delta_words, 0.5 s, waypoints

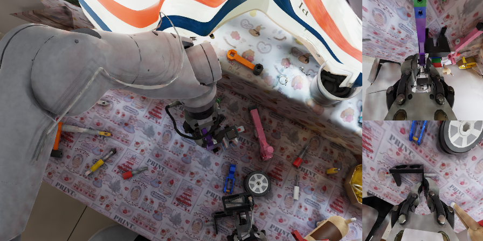R 149 1014 -35, -6 93 36, 98 0 17, 4. L 65 933 180, 18 92 -35, 93 -5 35, 16. Camera 1030, 0 97 23, 100 0 0

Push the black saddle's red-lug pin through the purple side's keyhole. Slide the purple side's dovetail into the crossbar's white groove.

R up 26 close 4 L right 0 tipaway 0 open 12
